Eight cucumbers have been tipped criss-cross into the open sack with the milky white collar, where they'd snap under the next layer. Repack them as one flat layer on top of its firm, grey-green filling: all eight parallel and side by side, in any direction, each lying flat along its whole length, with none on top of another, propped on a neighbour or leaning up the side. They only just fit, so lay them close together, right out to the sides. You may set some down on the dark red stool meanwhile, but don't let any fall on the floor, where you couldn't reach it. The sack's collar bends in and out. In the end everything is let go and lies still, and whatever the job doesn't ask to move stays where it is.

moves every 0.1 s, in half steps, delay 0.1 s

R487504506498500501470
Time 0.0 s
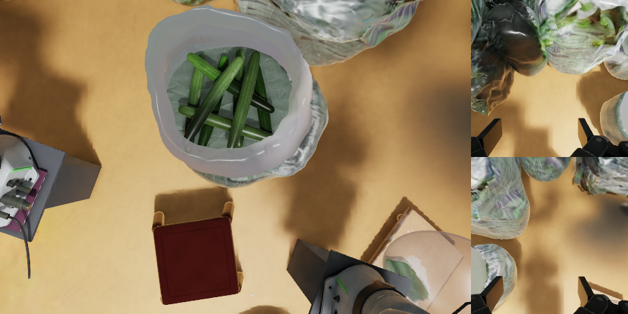C586 R638636245515588544593503463088e570588111 L387637338514589544594502466088e354587191

R475508512496500502470
R439520531494498505472
R407528546490498507482
R367542564485496511491
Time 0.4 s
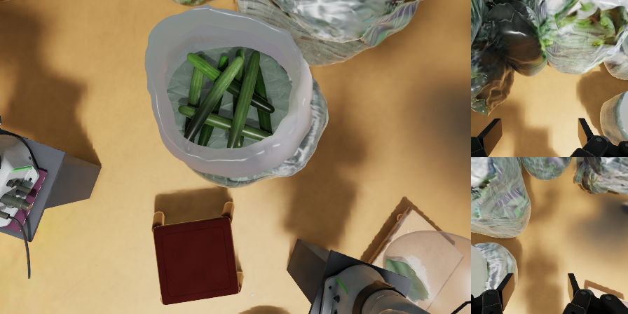C586 R634638247515589543593502463062e570587112 L387637338514589544594502466088e354587191

R341550576482496513500
R326554581480494514500
R323554585477496513500
R320550588479496512500
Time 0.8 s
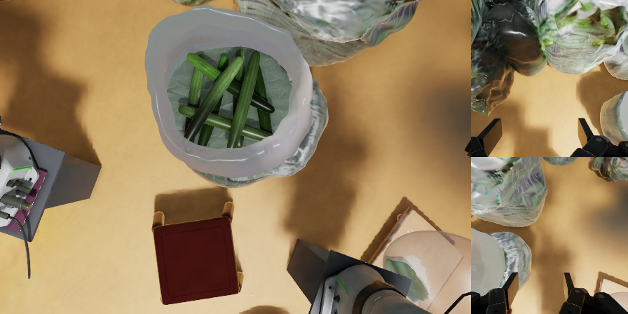C586 R612646256510593536594503466057e575582116 L387637338514589544594502466088e354587191

R320550591479496512500
R317552590479496512500
R313554587479496512500
R310554584478498510500
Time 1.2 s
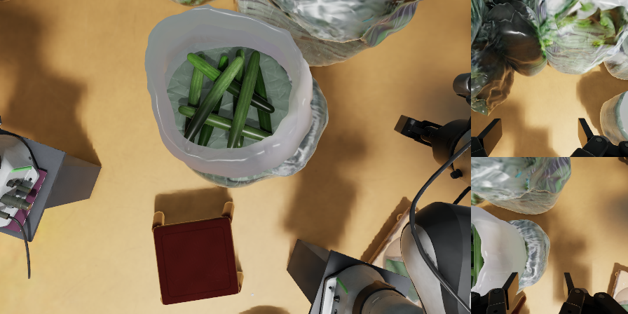C586 R582654267505596526595503469057e579571132 L387637338514589544594502466088e354587191

R306554582478498510500
R304554576477498508500
R300556573479498507500
R308568570480498505500
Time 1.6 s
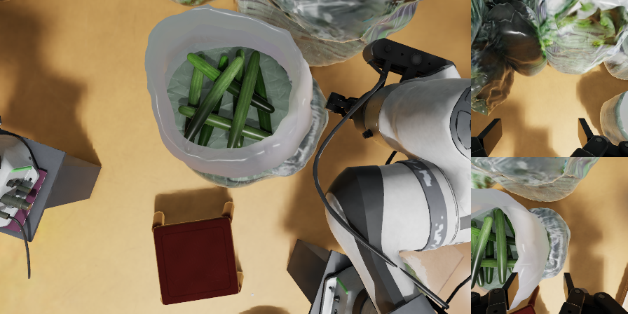C586 R558662274503598518596502470057e580564149 L387637338514589544594502466088e354587191

R316580568479498503500
R334604569479498503500
R347624569480498505500
R369634565484500508500
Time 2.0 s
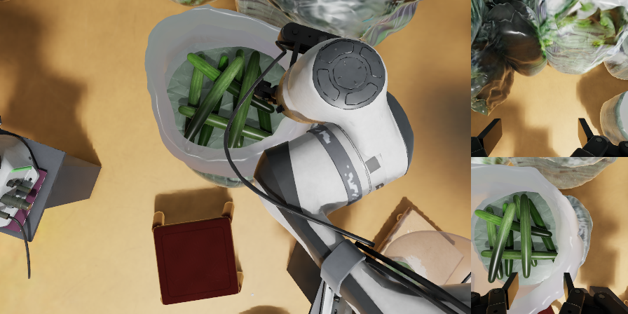C586 R532673280504599510596499473057e581562175 L387637338514589544594502466088e354587191

R385638560485500509500
R406624550486502509500
R423606543487502506500
R445574534493502503500
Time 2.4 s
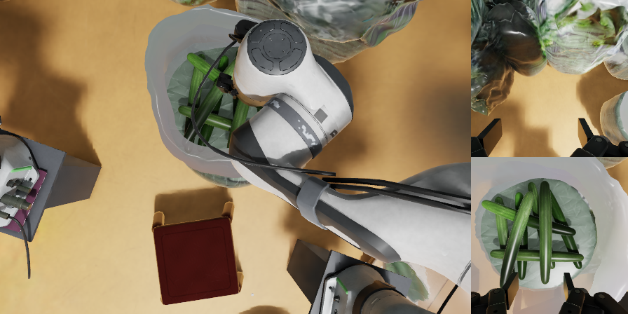C586 R516695286501600501597500474057e584570204 L387637338514589544594502466088e354587191

R462548531
R476522524
R488506521
R493498519
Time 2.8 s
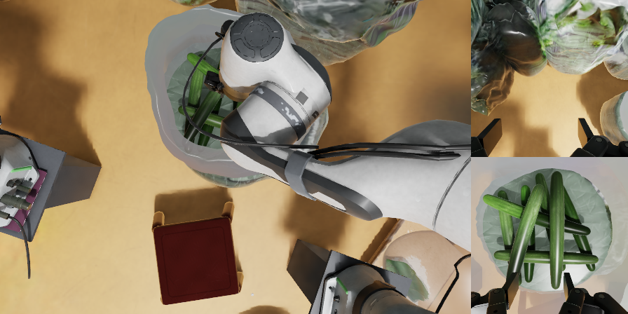C586 R512701288499600499597500474057e584575213 L387637338514589544594502466088e354587191

R498496514
R500496513
R500498509
R501500506
